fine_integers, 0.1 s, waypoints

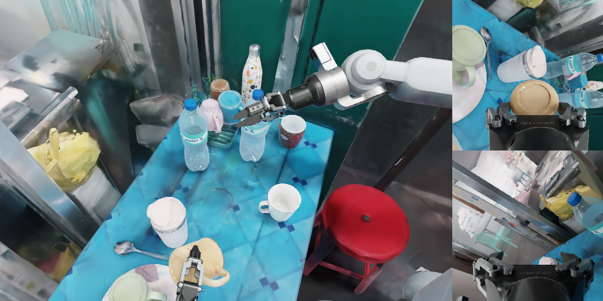R 507 -94 327, 50 82 -28, 33 -48 -82, 101. L 389 156 191, 60 -57 -57, 18 -59 78, 79. Camera 209 239 780, 44 -45 -78, -71 -70 0
50690,-9385,32692,-19221,-59,-7601,10098,38864,15566,19070,21746,5590,6258,7915

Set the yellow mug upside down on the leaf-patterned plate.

55753,-14129,34979,-20594,-2019,-7967,9628,37033,19184,18153,23162,4495,7175,3746
